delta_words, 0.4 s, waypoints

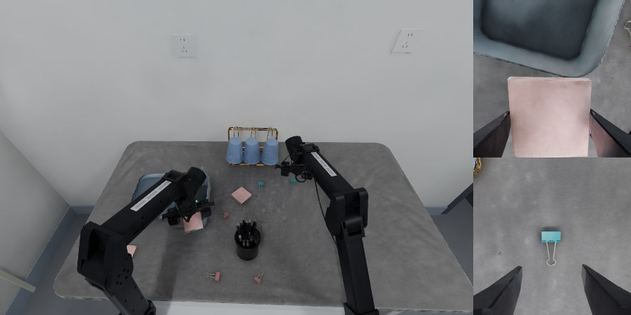R 235 770 654, 10 92 38, 97 -2 -23, 49. L -168 737 427, -2 99 10, 96 -1 27, 63. Camera 854, -1 71 71, 100 2 0

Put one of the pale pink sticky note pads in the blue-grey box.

R right 0 open 1 L left 32 down 2 away 107 ccw 29 tipleft 1 close 41
